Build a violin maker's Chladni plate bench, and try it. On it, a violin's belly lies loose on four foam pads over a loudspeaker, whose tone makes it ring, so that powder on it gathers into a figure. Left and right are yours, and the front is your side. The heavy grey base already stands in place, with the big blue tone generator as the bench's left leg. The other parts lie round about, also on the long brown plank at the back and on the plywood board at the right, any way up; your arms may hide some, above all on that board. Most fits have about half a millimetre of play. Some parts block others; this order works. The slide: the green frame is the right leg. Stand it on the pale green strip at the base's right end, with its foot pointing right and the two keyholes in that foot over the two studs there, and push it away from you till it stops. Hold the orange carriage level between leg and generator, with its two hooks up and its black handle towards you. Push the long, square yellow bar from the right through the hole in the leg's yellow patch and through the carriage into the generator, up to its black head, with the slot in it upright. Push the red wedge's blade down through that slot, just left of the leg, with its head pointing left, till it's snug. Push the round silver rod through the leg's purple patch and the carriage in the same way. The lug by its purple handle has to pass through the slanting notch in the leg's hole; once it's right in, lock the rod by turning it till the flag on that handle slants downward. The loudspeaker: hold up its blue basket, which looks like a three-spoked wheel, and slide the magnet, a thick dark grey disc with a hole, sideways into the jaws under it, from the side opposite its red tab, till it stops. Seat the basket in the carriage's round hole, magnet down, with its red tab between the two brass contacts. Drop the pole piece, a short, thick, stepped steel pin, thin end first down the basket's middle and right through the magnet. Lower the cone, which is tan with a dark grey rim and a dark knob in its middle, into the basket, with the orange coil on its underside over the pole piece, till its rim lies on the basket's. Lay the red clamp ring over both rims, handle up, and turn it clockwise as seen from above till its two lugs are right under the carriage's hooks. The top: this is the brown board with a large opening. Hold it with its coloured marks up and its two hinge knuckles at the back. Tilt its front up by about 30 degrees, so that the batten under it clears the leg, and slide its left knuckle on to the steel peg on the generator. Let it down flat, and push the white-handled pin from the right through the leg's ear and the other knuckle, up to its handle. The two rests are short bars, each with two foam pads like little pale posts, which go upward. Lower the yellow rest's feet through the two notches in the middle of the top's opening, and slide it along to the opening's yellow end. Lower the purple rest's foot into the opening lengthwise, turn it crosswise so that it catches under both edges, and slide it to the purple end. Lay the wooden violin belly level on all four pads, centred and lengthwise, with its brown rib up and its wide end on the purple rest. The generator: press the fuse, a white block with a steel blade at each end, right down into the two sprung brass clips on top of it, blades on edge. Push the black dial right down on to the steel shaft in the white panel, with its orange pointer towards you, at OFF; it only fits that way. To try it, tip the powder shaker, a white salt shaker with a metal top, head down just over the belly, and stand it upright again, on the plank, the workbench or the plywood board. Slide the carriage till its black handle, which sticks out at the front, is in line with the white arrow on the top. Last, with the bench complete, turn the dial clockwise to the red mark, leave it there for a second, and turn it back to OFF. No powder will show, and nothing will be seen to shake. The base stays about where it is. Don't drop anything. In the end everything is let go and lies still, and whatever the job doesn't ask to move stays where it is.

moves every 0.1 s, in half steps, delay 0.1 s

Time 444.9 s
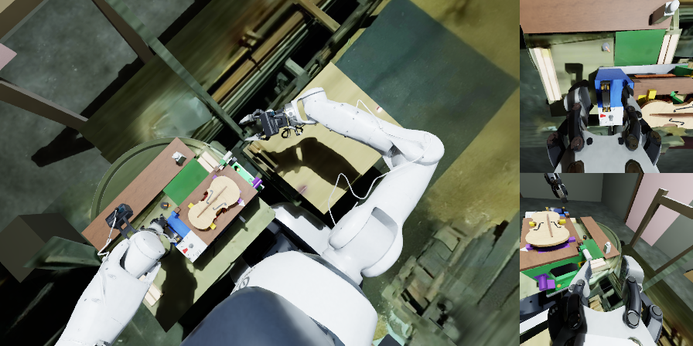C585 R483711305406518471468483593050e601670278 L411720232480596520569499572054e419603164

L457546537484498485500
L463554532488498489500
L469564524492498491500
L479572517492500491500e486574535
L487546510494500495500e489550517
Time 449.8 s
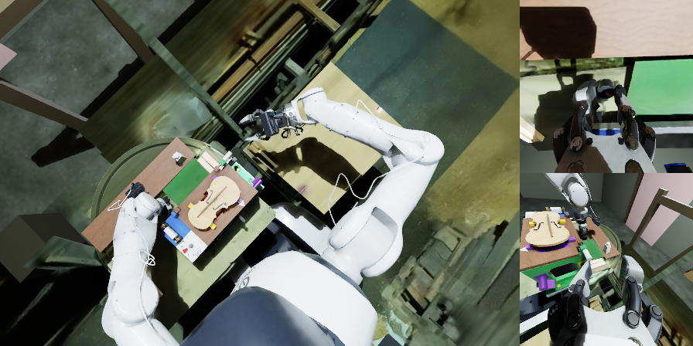C585 R483711305406518471468483593050e601670278 L399776243494600505569501572029e422657186

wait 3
L500470500
L500440500
L500410503502508501490
L506400499502516501490
L511392496503522502490
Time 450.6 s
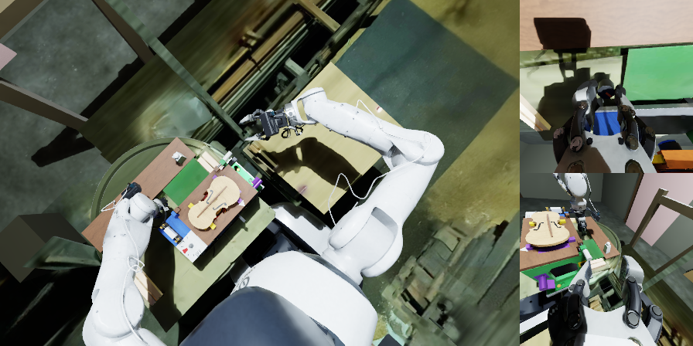C585 R483711305406518471468483593050e601670278 L400762242495600505573501569029e418644183

L513388492504526501490e471406455
L514384491504528501490e476414449
L518386493504526501490
L522386491504528501490
L522386487503528502490
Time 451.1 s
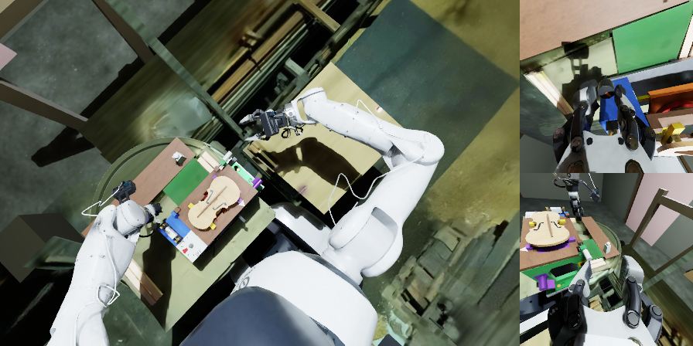C585 R483711305406518471468483593050e601670278 L404737239495600508586500551029e414624174

L526390479503528502490
L534394475503530502490e498438433
L547410461503532502490e495450424
L564426453504534501490
L564466448503528500490
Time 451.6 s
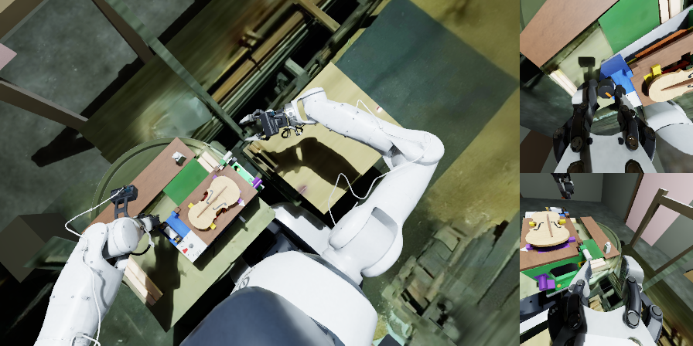C585 R483711305406518471468483593050e601670278 L415711230497599512597500523029e414606159

L556496452502518501490
L552510452500514500490
L547522455500512500490e488510473
L541536459502508501490e482520481
L545540461501506498490
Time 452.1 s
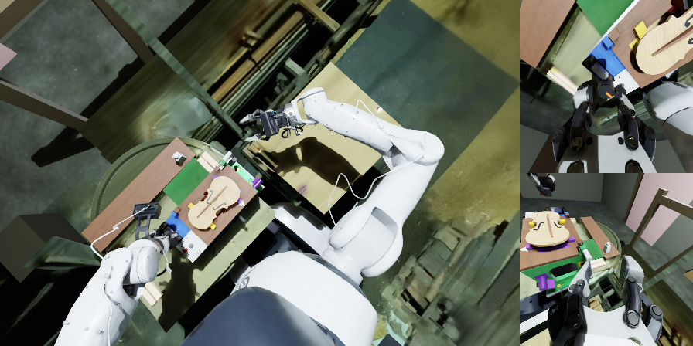C585 R483711305406518471468483593050e601670278 L428714219497599514599501511029e414603150

L531528473
L521524479498504499490
L520522480
L520522477
L516518482500502500490
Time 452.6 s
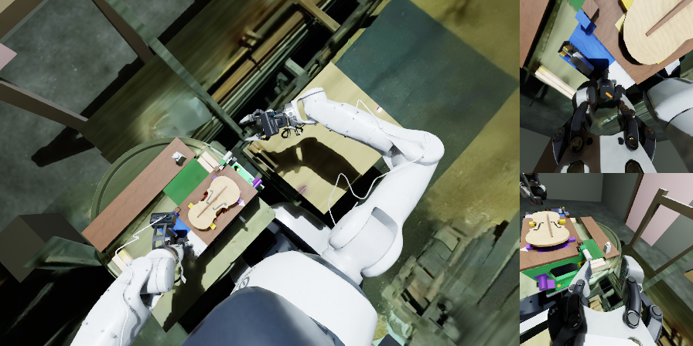C585 R483711305406518471468483593050e601670278 L434720213499599514600500508029e412606149

L512516487
L510512490500502500490
L507510490
L507510490
L507510490499502502490
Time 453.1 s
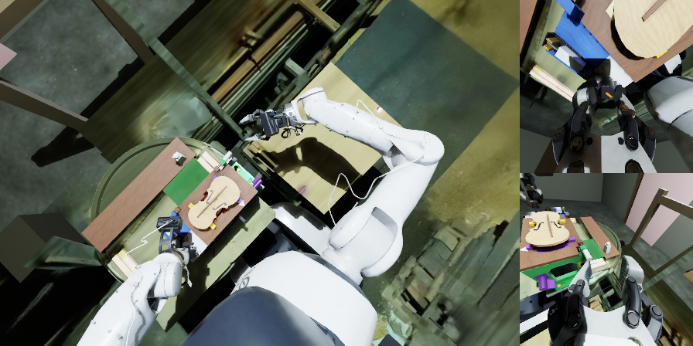C585 R483711305406518471468483593050e601670278 L437723210499599514600500507029e411607150

L507510490
L505508494e492512497
L501504498e494512495
hold
hold
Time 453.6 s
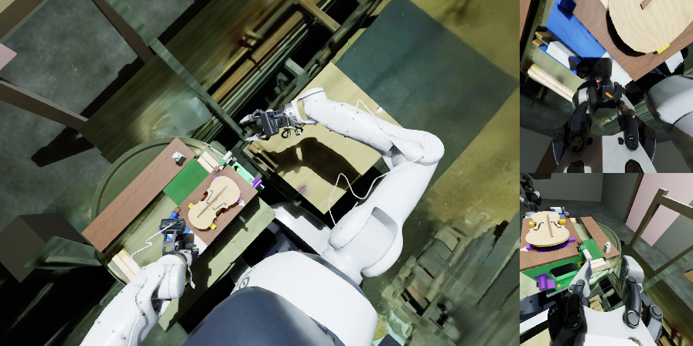C585 R483711305406518471468483593050e601670278 L439724209498599514600501506029e410609150

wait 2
L499506502
L500512500504500501490
L500510500
L502510494
L501510498
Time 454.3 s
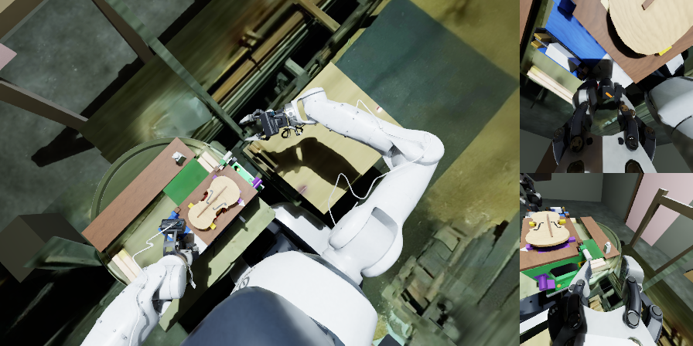C585 R483711305406518471468483593050e601670278 L438726209498599516600501506029e410610150

L501512498
L500514500
L498508499
hold
hold
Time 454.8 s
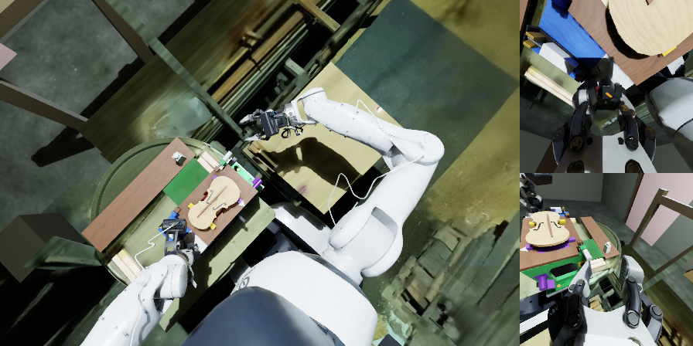C585 R483711305406518471468483593050e601670278 L439728209498599516600501506029e409611151

hold
L500506500
L500510500
L500514500
L500514500
L500508500
